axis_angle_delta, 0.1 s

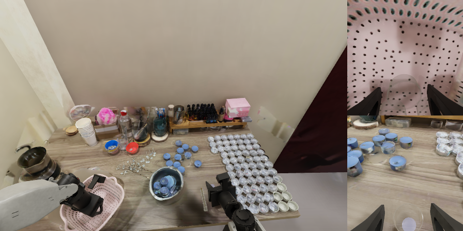R 537 -102 42, 89 26 -38, 28 -96 0, 54. L 439 388 25, 6 -11 -99, -35 -93 8, 55. Base. Camera 156 58 748, 76 1 -64, 0 -100 -2

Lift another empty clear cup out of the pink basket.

right position: 0.0 0.0 0.0; rotation: 0.69 0.11 -0.72 0.1; gripper: 5.6
left position: 0.0 0.0 0.0; gripper: 3.9
base: 0.0 0.0 0.0
